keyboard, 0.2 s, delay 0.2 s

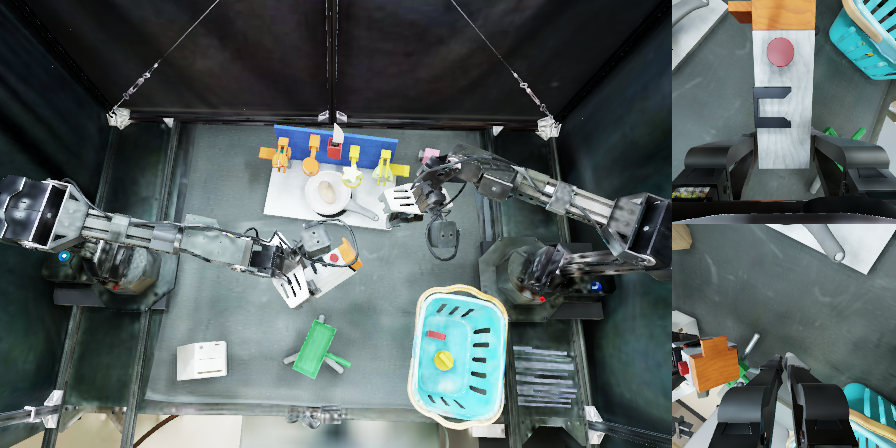R 119 832 261, -40 88 -27, 87 45 20, 0. L -46 867 148, 50 87 -5, 41 -28 -87, 40. Camera 1043, 1 95 30, 100 -1 0

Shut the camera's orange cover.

L> d1 f1 s37 k2 q9 j3 x40
